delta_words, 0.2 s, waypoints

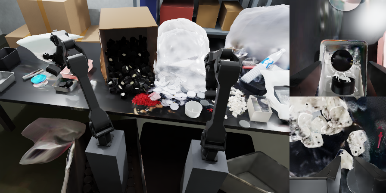R 367 687 787, 20 98 -6, -28 0 -96, 12. L -493 601 910, -42 90 9, 18 -1 98, 53. Camera 714, 0 65 76, 100 0 0

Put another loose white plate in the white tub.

R left 8 up 42 away 1 tipaway 0 close 6 L right 0 tipaway 0 open 2
